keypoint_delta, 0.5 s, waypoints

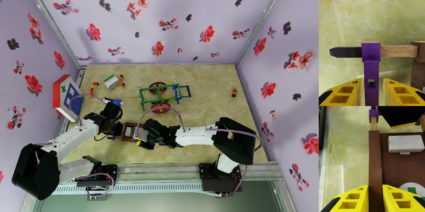R -104 781 247, -72 69 9, 12 0 99, 17. L -232 793 311, 3 97 24, 99 0 -14, 24. Camera 847, 0 86 50, 100 0 0

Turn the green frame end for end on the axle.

R502503500508506519505506486 L523492503503498500521502499
